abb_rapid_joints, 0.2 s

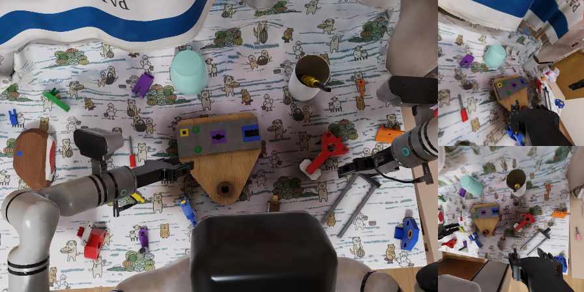R joints 22 64 -90 -116 -84 -105 225, 197 -252 194, -10 24 -96, 0 -97 -25, 64. L joints 10 -109 89 122 113 85 -180, 246 102 133, 29 -66 -69, -35 -74 57, 42. Camera 109 28 964, 20 -1 -98, -7 -100 0
T_ROB_R: MoveAbsJ [21.9,64.3,-90.0,-115.7,-84.0,-105.4,224.8], vmax, fine, tool0;
T_ROB_R: g_MoveTo 64.2;
T_ROB_L: MoveAbsJ [9.6,-108.7,89.2,122.1,112.7,84.6,-179.9], vmax, fine, tool0;
T_ROB_L: g_MoveTo 41.9;

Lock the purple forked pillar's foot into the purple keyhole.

T_ROB_L: MoveAbsJ [15.4,-117.6,91.9,108.8,113.2,67.6,-154.8], vmax, fine, tool0;
